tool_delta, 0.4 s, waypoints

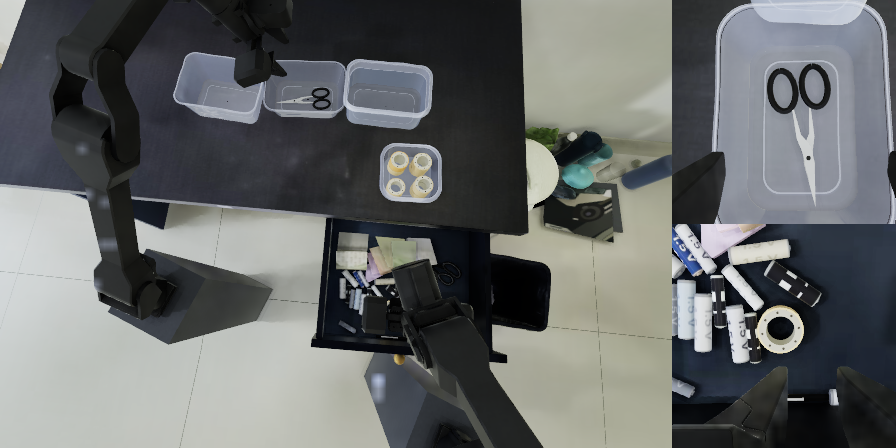R 141 672 -22, 3 99 15, 100 -1 -8, 19. L -100 531 437, 48 88 3, -3 6 -100, 63. Camera 675, 0 98 22, 100 0 0

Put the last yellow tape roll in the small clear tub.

R480499608500497500499 L500500500500500500501
